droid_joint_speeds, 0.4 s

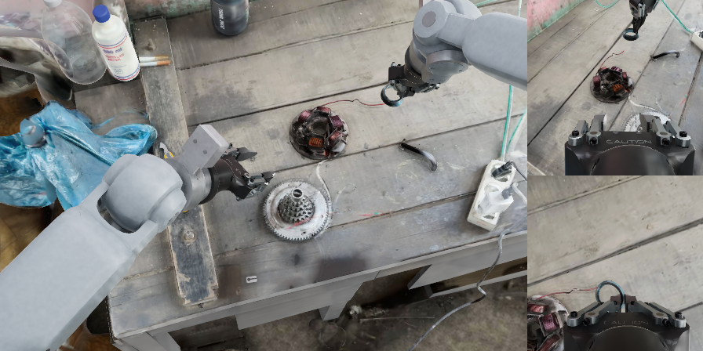R joints 28 55 -89 60 150 -31 40, 650 -307 82, 25 -8 -97, -31 -95 0, 6. L joints 11 -48 36 -98 -47 41 13, 527 -4 152, 37 -60 -71, -87 -49 -4, 47. Camera 111 87 1006, 42 -9 -90, -22 -98 0

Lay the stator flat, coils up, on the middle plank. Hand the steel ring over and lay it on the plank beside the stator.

[-0.24, 0.05, 0.17, -0.33, 0.03, -0.01, 0.03, 1.00, -0.40, 0.01, 0.61, -0.18, -0.73, -0.02, -0.72, 0.53]
